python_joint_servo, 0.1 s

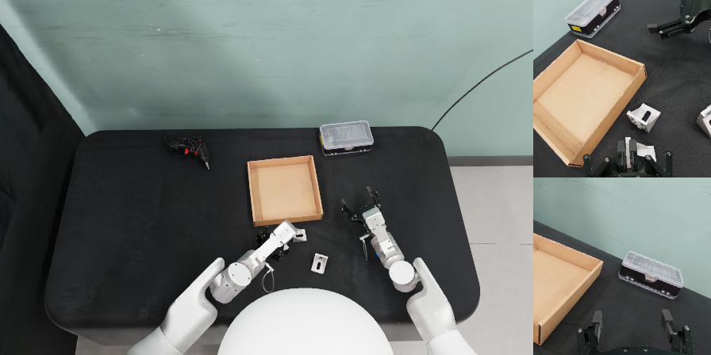R joints 11 34 -28 -81 16 -7 -1, 575 -217 82, 94 32 -13, 35 -89 31, 70. L joints -19 27 46 -105 -15 46 -1, 464 7 68, 66 -46 -60, -69 -69 -23, 6. Camera 36 39 1186, 48 0 -88, -1 -100 -1
right.servo_j([0.189, 0.601, -0.481, -1.415, 0.278, -0.122, -0.021])
right.gripper.move(0.070)
left.servo_j([-0.325, 0.469, 0.795, -1.834, -0.265, 0.798, -0.012])
left.gripper.move(0.006)

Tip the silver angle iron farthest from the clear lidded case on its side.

left.servo_j([-0.431, 0.504, 0.871, -1.845, -0.222, 0.874, -0.105])
left.gripper.move(0.000)
